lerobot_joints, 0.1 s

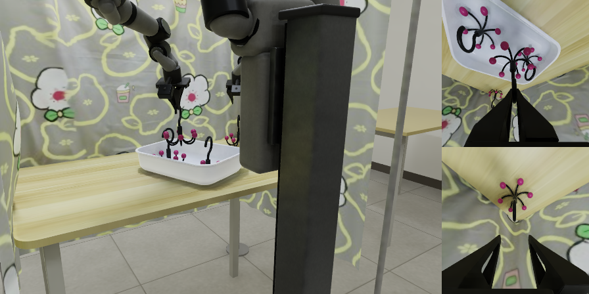R joints -78 23 -88 -35 -27 -34 -45, 582 -294 203, 24 -20 -95, 63 77 0, 51. L joints -69 55 -71 -117 -83 -57 -23, 382 94 234, 23 -20 -95, 64 77 -1, 8. Camera -679 560 392, 83 -50 -25, -52 -86 0
{"right_j1.pos": -77.8, "right_j2.pos": 23.2, "right_j3.pos": -88.2, "right_j4.pos": -34.6, "right_j5.pos": -26.8, "right_j6.pos": -34.4, "right_j7.pos": -45.0, "right_grip.pos": 56, "left_j1.pos": -69.3, "left_j2.pos": 54.9, "left_j3.pos": -70.7, "left_j4.pos": -116.7, "left_j5.pos": -82.9, "left_j6.pos": -57.1, "left_j7.pos": -22.7, "left_grip.pos": 9}

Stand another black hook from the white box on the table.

{"right_j1.pos": -77.8, "right_j2.pos": 23.2, "right_j3.pos": -88.2, "right_j4.pos": -34.6, "right_j5.pos": -26.8, "right_j6.pos": -34.4, "right_j7.pos": -45.0, "right_grip.pos": 58, "left_j1.pos": -69.4, "left_j2.pos": 55.3, "left_j3.pos": -70.7, "left_j4.pos": -117.2, "left_j5.pos": -82.5, "left_j6.pos": -56.9, "left_j7.pos": -23.6, "left_grip.pos": 0}
